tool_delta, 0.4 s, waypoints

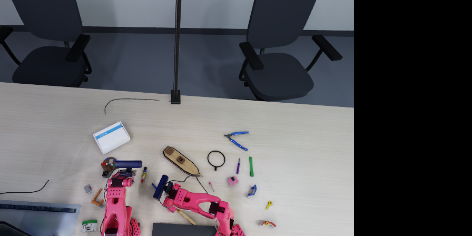R 7 857 180, 1 100 2, 60 -2 80, 23. L -159 785 275, -3 88 47, -99 3 -12, 21. Camera 878, 2 82 57, 100 -3 0

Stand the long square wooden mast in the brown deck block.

R500503505 L500500500500500500499
